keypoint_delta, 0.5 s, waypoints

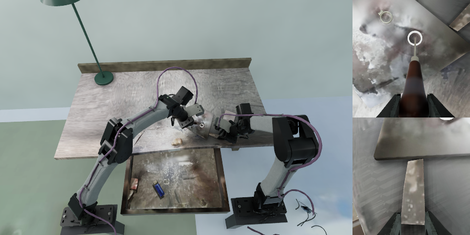R 226 865 483, -50 84 20, 36 0 93, 20. L 67 803 528, 45 87 20, 37 2 -93, 21. Camera 884, 0 82 57, 100 0 0

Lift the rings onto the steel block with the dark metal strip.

R500500500507500519493500481 L502537503483505508498508469
